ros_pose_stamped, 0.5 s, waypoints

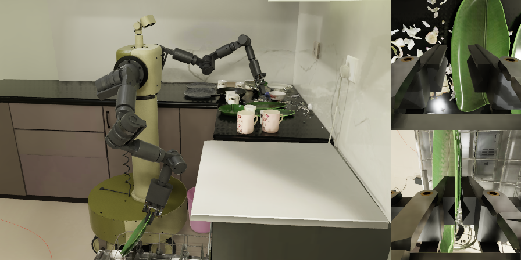R 134 -498 524, -33 0 -94, 94 0 -33, 5. L 676 372 914, 33 -36 -87, 18 -88 43, 23. Camera 480 -1775 1431, -10 93 -34, 99 11 0
right_pose: {position: {x: 0.1341, y: -0.4977, z: 0.5239}, orientation: {x: -0.696, y: -0.698, z: 0.120, w: 0.118}}
right_gripper: {position: 0.0054}
left_pose: {position: {x: 0.6758, y: 0.3717, z: 0.9144}, orientation: {x: 0.960, y: 0.125, z: 0.145, w: 0.206}}
left_gripper: {position: 0.0231}

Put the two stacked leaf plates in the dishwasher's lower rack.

right_pose: {position: {x: 0.1321, y: -0.5097, z: 0.3899}, orientation: {x: -0.673, y: -0.712, z: 0.147, w: 0.139}}
right_gripper: {position: 0.0000}
left_pose: {position: {x: 0.6739, y: 0.3702, z: 0.9130}, orientation: {x: 0.960, y: 0.123, z: 0.142, w: 0.209}}
left_gripper: {position: 0.0241}
